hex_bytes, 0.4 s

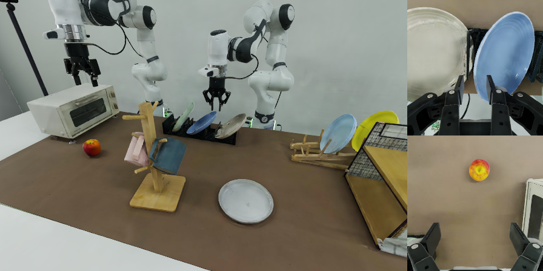R -481 221 781, 0 100 -6, -94 3 33, 88. L 64 371 905, 0 100 0, -97 0 25, 35. Camera 529, 0 51 86, 100 0 0

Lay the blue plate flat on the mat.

80080080080080080000080A8058AC8008008009BA
